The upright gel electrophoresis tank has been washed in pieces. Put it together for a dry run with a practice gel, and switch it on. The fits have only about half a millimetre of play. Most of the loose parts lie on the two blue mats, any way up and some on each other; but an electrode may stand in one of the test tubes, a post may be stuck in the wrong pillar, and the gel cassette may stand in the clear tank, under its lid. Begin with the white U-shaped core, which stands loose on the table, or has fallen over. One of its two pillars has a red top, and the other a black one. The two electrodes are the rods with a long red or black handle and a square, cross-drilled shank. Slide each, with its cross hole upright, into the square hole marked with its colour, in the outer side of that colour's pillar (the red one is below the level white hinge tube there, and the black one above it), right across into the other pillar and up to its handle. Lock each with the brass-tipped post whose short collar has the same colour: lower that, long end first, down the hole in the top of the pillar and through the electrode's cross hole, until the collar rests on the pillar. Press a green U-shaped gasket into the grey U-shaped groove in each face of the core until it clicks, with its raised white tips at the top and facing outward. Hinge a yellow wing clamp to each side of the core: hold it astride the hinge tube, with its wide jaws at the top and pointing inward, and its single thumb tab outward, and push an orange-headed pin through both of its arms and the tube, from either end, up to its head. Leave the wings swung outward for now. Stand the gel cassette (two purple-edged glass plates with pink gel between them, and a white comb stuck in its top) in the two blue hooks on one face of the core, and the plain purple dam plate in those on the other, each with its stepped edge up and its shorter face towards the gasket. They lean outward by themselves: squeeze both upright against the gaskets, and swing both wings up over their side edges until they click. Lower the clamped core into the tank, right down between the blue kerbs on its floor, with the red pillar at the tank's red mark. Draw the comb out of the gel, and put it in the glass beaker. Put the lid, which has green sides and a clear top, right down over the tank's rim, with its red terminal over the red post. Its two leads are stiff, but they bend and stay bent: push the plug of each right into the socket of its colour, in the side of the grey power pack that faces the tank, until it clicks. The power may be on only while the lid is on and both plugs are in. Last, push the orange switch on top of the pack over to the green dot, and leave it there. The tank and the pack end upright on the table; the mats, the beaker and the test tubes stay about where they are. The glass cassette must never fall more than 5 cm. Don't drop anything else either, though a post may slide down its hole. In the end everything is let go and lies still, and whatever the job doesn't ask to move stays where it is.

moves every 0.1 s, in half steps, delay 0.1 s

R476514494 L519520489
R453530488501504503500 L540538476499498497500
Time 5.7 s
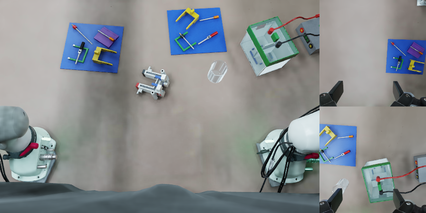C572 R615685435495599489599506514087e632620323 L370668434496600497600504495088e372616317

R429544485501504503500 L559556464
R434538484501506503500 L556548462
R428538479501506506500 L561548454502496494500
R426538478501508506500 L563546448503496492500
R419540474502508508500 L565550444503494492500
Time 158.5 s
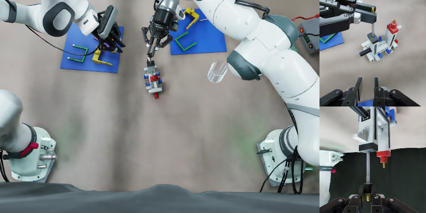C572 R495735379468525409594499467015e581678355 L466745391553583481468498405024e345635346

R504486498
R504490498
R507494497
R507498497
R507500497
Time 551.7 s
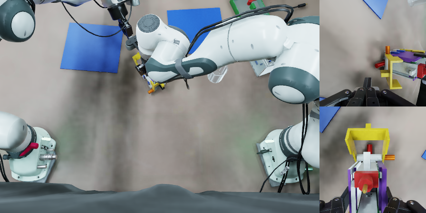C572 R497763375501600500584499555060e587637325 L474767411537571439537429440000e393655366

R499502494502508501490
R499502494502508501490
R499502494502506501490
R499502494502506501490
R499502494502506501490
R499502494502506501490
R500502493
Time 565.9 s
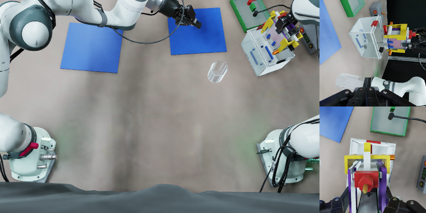C572 R627726403500600500589500546060e645616292 L547735413587536466533407488000e407662364

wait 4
R499506502
R500514500498502499490
R500524500 L498502496
R499530502 L498502496
R500538504 L499502497
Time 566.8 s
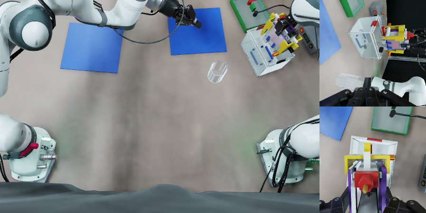C572 R627728402500600499589500546060e645616292 L547735413587536466533407487000e407662364

R500542507
R499544509
R499544513
R496540517
R494538520
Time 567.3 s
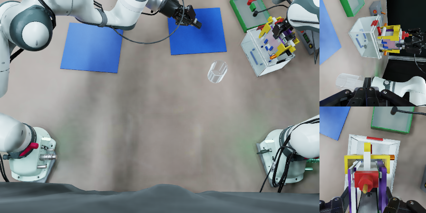C572 R627734402501600500589499546060e644615295 L547735413587536466534407487000e407662364

R495528516
R495526516
R494524513
R493522515
R492524512
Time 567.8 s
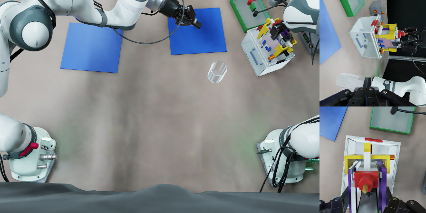C572 R627738403502600500589498546060e642615299 L547735412587536466534407487000e407662364

R493526510499504502490
R493528510499506502490
R493524507499506502490
R494520506498506503490
R493516503
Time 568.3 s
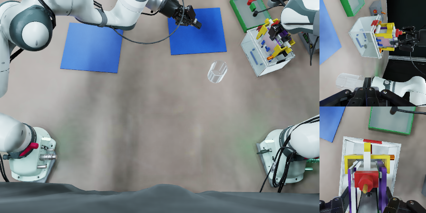C572 R627740405503600500589498546060e641615301 L547735412587536466534407487000e407662364

R493512503
R492510505
R492510505
R492508505
R493508503
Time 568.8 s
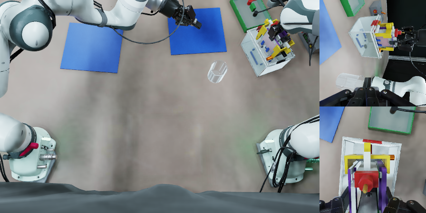C572 R627741405502600500590499545060e641615302 L547735412587536466534407487000e407662364

R496504502
hold
R501496503
R501494503
R501494503
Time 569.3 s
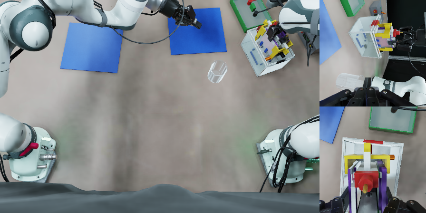C572 R626743405501600499590500543060e640615303 L547735412587536466534407487000e407662364

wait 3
R501502498
R501508498
R501512498498500499490
R501518498
R501522498500502500490
R500526500501504498490
R500530500501506498490
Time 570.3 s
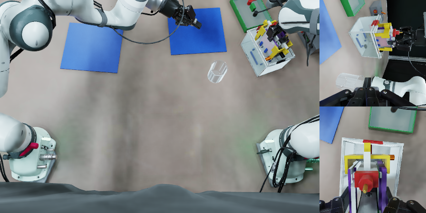C572 R626744405501600499590500543060e640615304 L547735412587536466534407487000e407662364

R502534497501508498490
R500536496500510500490
R502536494500512500490
R502534494502512501490
R502532494503512499490
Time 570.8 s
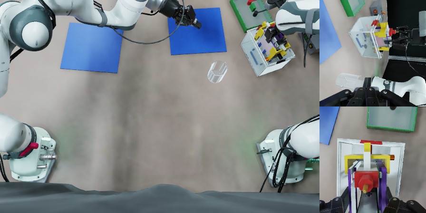C572 R626748405501600498592500540060e638616308 L547735412587536466534407487000e407662364

R502530494503510499490
R502530494503510499490
R500530493503508499490
R501532491502508501490
R501530491502506501490
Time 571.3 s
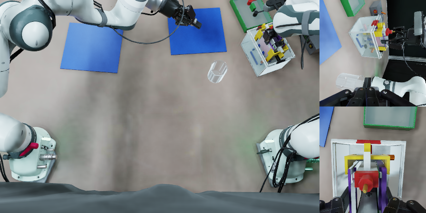C572 R626752406502600498593499537060e637616311 L547735412587536466534407487000e407662364

R501530491
R501530491
R501530491
R501524491
R501518491
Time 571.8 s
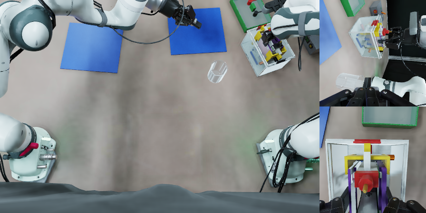C572 R626756406501600498594499535060e636617314 L547735412587536466534407487000e407662364

R499514490
R499510490
R499508490
R501504491
R500502493
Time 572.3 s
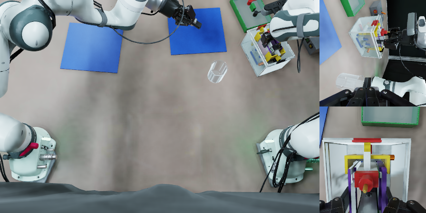C572 R626758405501600499594499535060e635617314 L547735412587536466534407487000e407662364

R500498496
R501496498
R501496498
R501496498
R501496498
R501496498
R500496500
R498496499
R498496499
R498496499
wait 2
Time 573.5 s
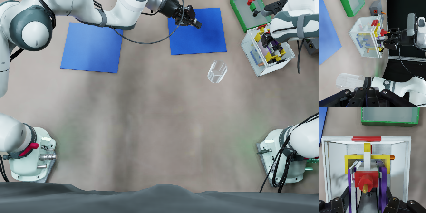C572 R627758405501600499594499534060e635617314 L547735412587536466534407487000e407662364

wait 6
R500502500
hold
R500504500
R500506500
R500508500
R500508500
R500510500
R501510503
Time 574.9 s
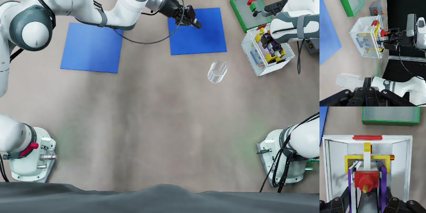C572 R626758404501600499594499535060e635617314 L547735412587536466534407487000e407662364

R501512503
R500512504
R500514504
R501518506
R501520506
R501522506
R501526506
R500528507
R500530507
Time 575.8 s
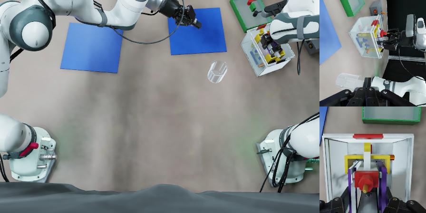C572 R626759404501600499594500534060e635617314 L547735412587536466534407487000e407662364

R500530507
R502528508
R503524507
R503524507
R503524507
R503524507
R503524507
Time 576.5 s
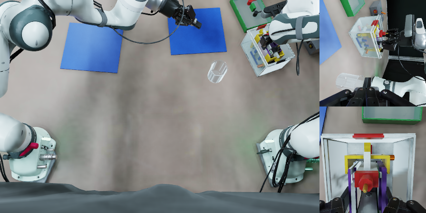C572 R626760404501600499594500534060e635617315 L547735412587536466534407487000e407662364

R504524505
R503522502
R504520498
R505518492495498497490
R507516490495498497490
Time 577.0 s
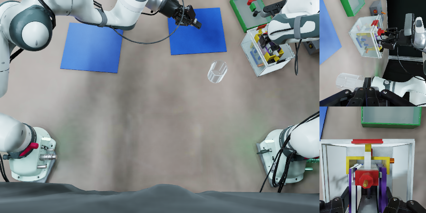C572 R626761406500600501594499534060e634617316 L547735412587536466534407487000e407662364

R507516490495498497490
R507516490495498497490
R507516490495498497490
R507516490495498497490
R507516490495498497490
R507516490495498497490
R507516490495498497490
R503508495497500498490
R500498500500500500490
R500496500
R500494500
R501492498502500501490
R501490498503498502490
R501490498508498503490
R501490498509498504490
R502490497511498505490
R502490497511496505490
R502490497509498504490
R503490495508498503490
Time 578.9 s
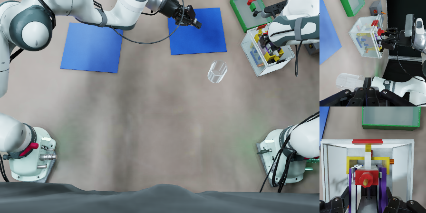C572 R626761406499600504594500534061e635617316 L547735412587536466534407487000e407662364

R503490495505498503490
R503490495
R503490495
R503490495
R503490495
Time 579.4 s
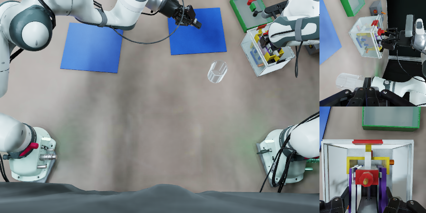C572 R626761406498600505594500535061e635617315 L547735412587536466534407487000e407662364

R503490495
R503490495
R503490495
R503490495
R503490495
R503490495
R502488497
R501486498500500500490
R501484498
R501482498
R501478498
R501476498
R501476498
R501476498
R501476498
R501476498
R501476498
R501476498
R500476500
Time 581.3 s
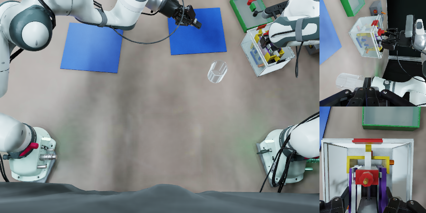C572 R626760405498600505594500535060e635617315 L547735412587536466534407487000e407662364

R498480503
R498486503
R499496502
hold
R500508500
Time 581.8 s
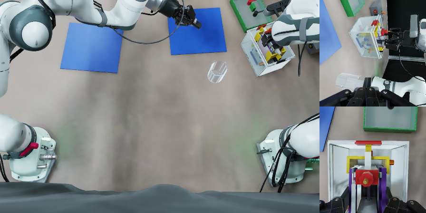C572 R626757406498600506594500535060e637616311 L547735412587536466534407487000e407662364

R500508500
R500506500
R499506502
R498504503
R500504504
R500504504
R500504504
R501502503502500501490
R500500500506500502490
R500498500508498503490
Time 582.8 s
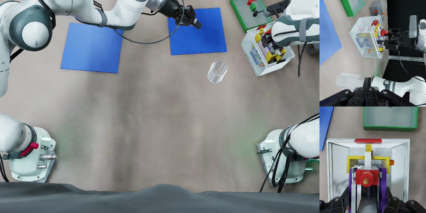C572 R626757405498600506594500535060e637616312 L547735412587536466534407487000e407662364

R501500498509498504490
R502498497511498505490
R502498497511498505490
R503498495508498505490
R503498495507496504490
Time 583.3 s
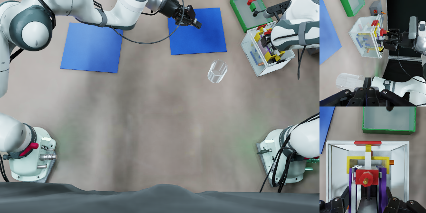C572 R626758406497599511594499534060e637616312 L547735412587536466534407487000e407662364

R502496494504496505490
R500496496502496504490
R499498497
hold
hold
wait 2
